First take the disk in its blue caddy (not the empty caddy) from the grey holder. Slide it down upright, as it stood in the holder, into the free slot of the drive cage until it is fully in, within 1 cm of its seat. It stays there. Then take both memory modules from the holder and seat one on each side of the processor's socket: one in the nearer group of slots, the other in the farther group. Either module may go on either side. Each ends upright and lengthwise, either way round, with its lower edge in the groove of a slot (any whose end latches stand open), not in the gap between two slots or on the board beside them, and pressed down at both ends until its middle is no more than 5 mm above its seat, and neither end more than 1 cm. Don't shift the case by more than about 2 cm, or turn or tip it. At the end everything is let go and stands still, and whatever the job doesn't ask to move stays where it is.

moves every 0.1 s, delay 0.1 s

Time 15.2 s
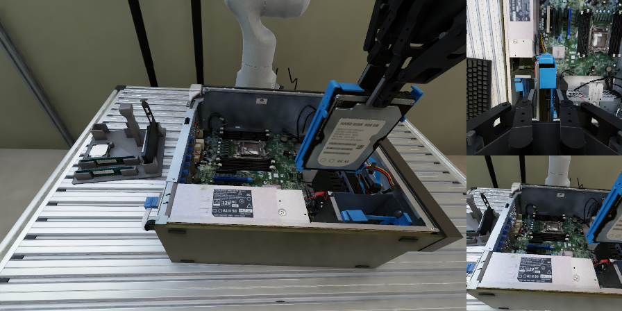C546 R547534302498600501499499600024e529449418

R537490475499501498490
R531496479
R524501483
R518503486
R516503487
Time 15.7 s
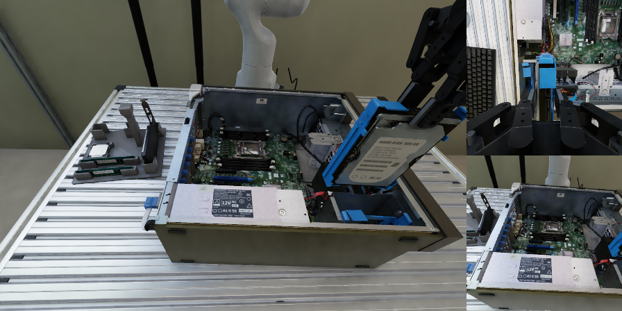C546 R557537297498600502501498600024e530451411

R516500487497500498490
R515498487496500498490
R515496488496500498490
R514495488496499498490
R514495488496499498490
